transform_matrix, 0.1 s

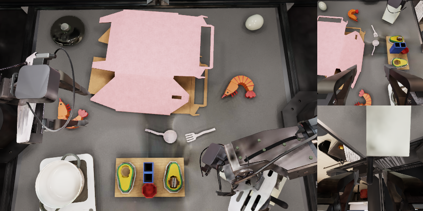R -177 -241 163, -33 -52 -79, 85 -53 -1, 39. L 2 147 254, 0 -65 -76, -100 0 0, 51. Camera -107 -8 698, 24 1 -97, -1 -100 -1
right matrix: 0.414 0.848 -0.332 -0.177 0.667 -0.531 -0.523 -0.241 -0.619 -0.005 -0.785 0.163; gripper: 0.039
left matrix: 0.004 -1.000 0.002 0.002 -0.764 -0.005 -0.645 0.147 0.645 0.001 -0.764 0.254; gripper: 0.051

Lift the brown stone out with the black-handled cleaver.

right matrix: 0.417 0.850 -0.322 -0.181 0.662 -0.527 -0.533 -0.249 -0.622 0.009 -0.783 0.154; gripper: 0.040
left matrix: 0.004 -1.000 0.002 0.002 -0.764 -0.004 -0.645 0.148 0.645 0.001 -0.764 0.254; gripper: 0.052
